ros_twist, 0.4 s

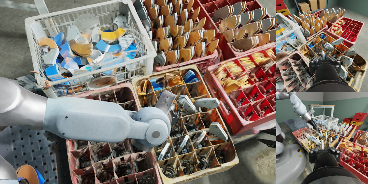R 325 -394 260, 45 69 -57, 84 -54 0, 30. L 464 -137 171, 48 -31 -82, -55 -83 -1, 13. Camera 114 0 987, 47 -3 -88, -6 -100 0

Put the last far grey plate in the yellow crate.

right_twist: {linear: {x: 0.000, y: 0.000, z: 0.000}, angular: {x: 0.00, y: 0.00, z: 0.00}}
right_gripper: {position: 0.031}
left_twist: {linear: {x: 0.002, y: -0.001, z: 0.002}, angular: {x: 0.00, y: 0.00, z: -0.01}}
left_gripper: {position: 0.026}
